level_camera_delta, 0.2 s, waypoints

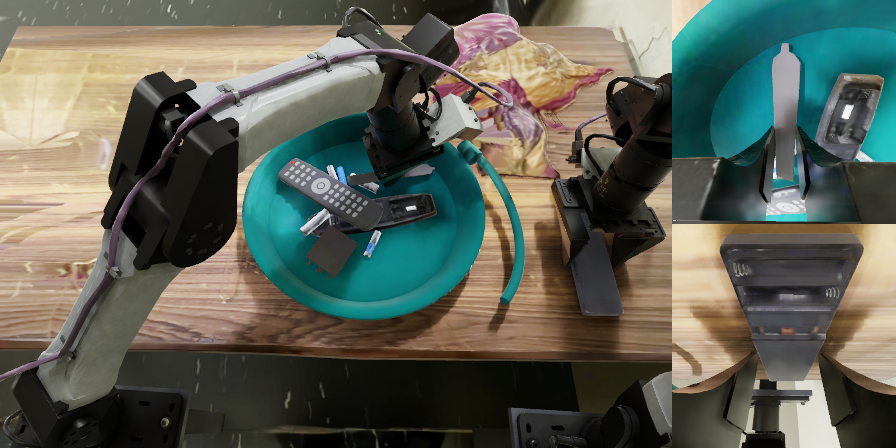R 359 584 226, -1 99 -17, 100 0 -2, 65. L 70 568 362, 30 95 7, 23 0 -97, 21. Camera 599, -2 90 44, 100 2 0

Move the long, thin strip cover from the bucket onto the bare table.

R499468500500500500500 L494469498500500500479
